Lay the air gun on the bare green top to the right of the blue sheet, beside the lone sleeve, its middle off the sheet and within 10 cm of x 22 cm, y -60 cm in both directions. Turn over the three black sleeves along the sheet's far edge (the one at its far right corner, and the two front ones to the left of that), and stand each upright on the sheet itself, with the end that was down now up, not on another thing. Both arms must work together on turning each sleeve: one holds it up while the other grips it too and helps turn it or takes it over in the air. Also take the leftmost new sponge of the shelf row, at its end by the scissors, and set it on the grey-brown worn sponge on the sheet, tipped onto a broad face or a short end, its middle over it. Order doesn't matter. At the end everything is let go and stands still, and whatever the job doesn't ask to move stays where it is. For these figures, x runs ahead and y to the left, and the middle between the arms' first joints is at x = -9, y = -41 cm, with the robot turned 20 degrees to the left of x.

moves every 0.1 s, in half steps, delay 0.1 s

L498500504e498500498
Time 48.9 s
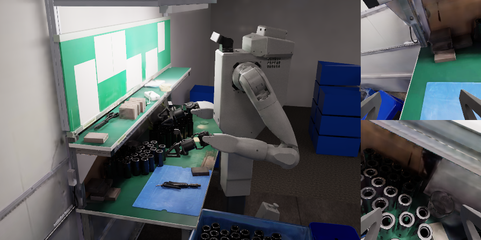C520 R469689756407534489478471593089e622697790 L483693634407536488501533594089e640695636

L495498511504502502500e495502493
L487496525506504503500e490502485
L480494538508506505500e479504476
L474490551511508505500e471504469
L473490561513510506500e468504460
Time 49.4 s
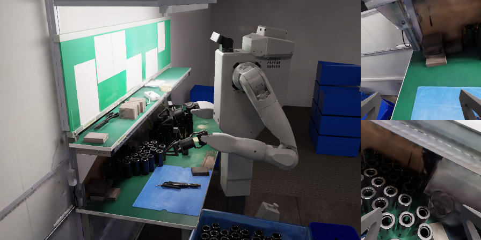C520 R469689756407534489478471593089e622697790 L481692641407535494505528596089e637696633

L472492567513512506500e463502454
L476498572516512504500e458500447
L482504574516512500500e454498443
L488510575514512498500e450494438
L494518572515512496500e449490436
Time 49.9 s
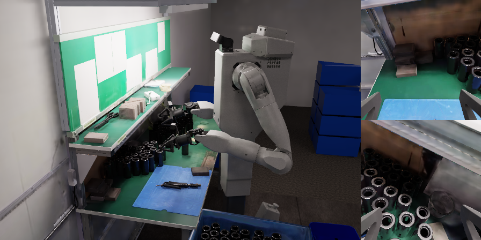C520 R469689756407534489478471593089e622697790 L477693662406534510516513598089e628696621

L501528564513510489500e447486432
L508540557510508485500e447482432
L515548548508506485500e447478432
L522558535504504482500e451474432
L530568519500502478500e453468432
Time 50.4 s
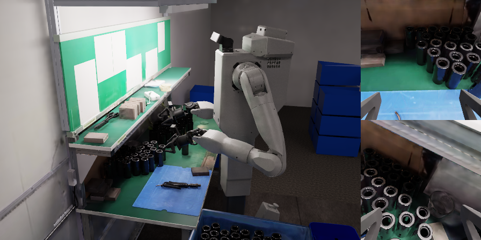C520 R469689756407534489478471593089e622697790 L481704681413543523524498597089e616692605

L534572504499500476500e455466435
L537572492497498473500e459464437
L541574478493496473500e462462442
L544572469491496475500e468462446
L545570459488494477500e471460449
